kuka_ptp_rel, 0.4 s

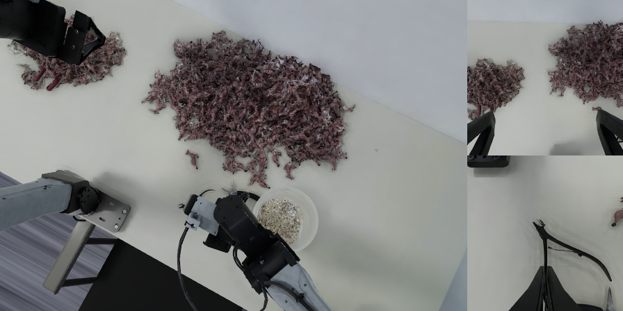R joints 66 92 38 3 -19 -19, 99 50 43, -6 67 -74, 100 5 -3, 4. L joints 12 78 99 -85 7 11, 278 348 314, 47 -2 -88, 0 -100 2, 98. Camera 152 6 753, 13 6 -99, 45 -89 0

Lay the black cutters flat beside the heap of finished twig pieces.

R: PTP_REL {A1 -0.02, A2 0.22, A3 0.05, A4 0.17, A5 -0.11, A6 0.09}
R: GRIP(0.4)
